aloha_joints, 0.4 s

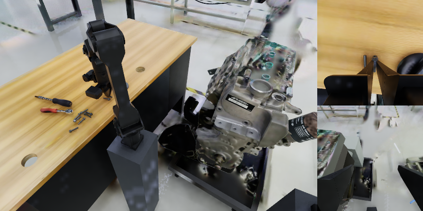R joints -1 71 73 -44 0 1, 354 -315 276, 75 -1 -66, -3 -100 -1, 86. L joints 55 99 57 -48 0 -36, 163 539 15, 0 0 -100, 100 1 0, 3. Camera -325 40 618, 62 31 -72, 43 -90 -1
[0.958, 1.729, 0.986, -0.830, 0.002, -0.626, 0.04, -0.012, 1.232, 1.269, -0.760, 0.003, 0.019, 1.00]

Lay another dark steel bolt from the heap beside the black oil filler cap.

[0.958, 1.732, 0.981, -0.823, 0.002, -0.626, 0.21, -0.012, 1.232, 1.269, -0.760, 0.003, 0.019, 1.00]
